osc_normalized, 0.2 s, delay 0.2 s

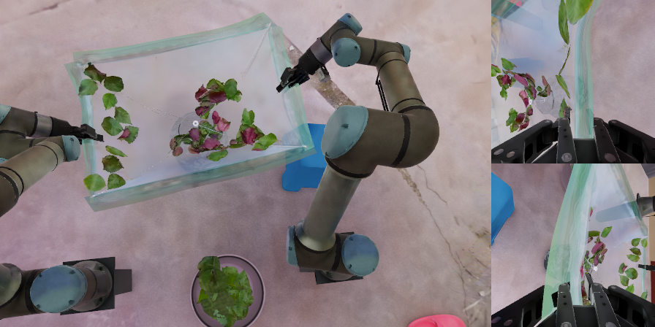R 599 -286 512, -26 61 -75, -22 72 66, 25. L 485 380 436, 4 -62 -78, -5 78 -62, 26. Camera 1 -8 1581, 29 -10 -95, -11 -99 8

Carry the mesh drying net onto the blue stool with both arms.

[0.002, 0.001, -0.002, -0.005, -0.005, 0.000, 1.00, 0.000, 0.000, 0.000, 0.001, 0.002, -0.012, 1.00]
